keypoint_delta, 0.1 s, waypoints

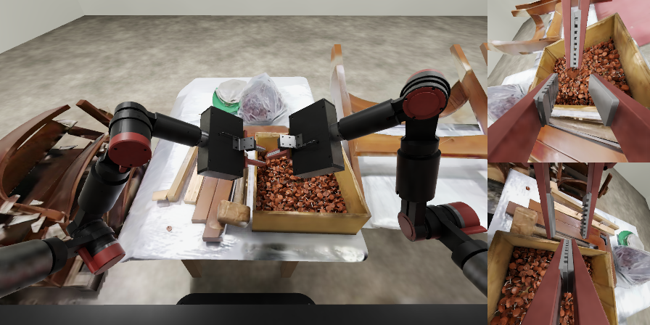R 70 367 368, -64 69 33, 0 -43 90, 0. L 36 375 371, 76 59 27, 0 42 -91, 32. Base. Head 0 47. Camera 580, -1 73 68, 100 1 0

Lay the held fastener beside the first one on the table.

R500500500500498504500501495 L506505503501497504501501496 B500500500 E500499
